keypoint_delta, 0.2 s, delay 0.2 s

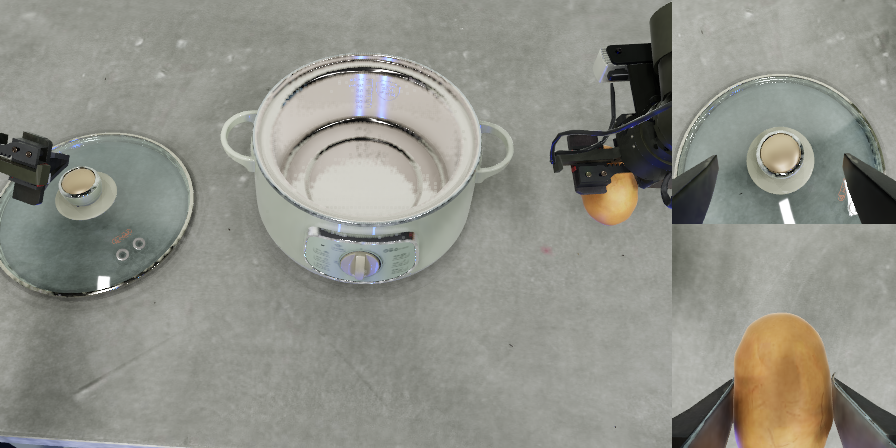R 281 515 396, -1 94 34, 100 -1 6, 51. L -302 476 403, 26 72 64, 93 0 -37, 70. Camera 625, 0 83 55, 100 0 0

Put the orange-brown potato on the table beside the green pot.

R500542500535497509454499505 L500500500504500498496500502
